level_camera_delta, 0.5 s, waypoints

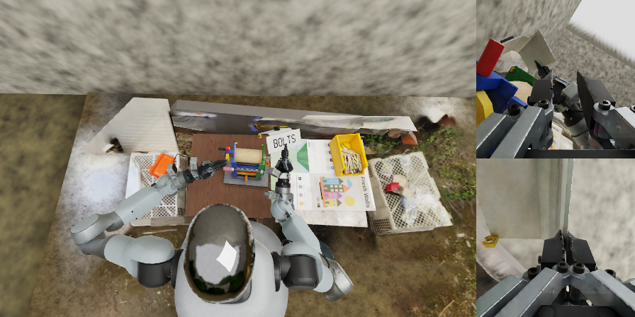R 211 1017 415, 6 -39 92, 50 -79 -36, 3. L -61 1004 330, 92 -29 26, 8 -51 -85, 21. Camera 1337, 0 94 33, 100 0 0

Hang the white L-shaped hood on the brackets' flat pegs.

R413397460529507443497 L524446490471480451499
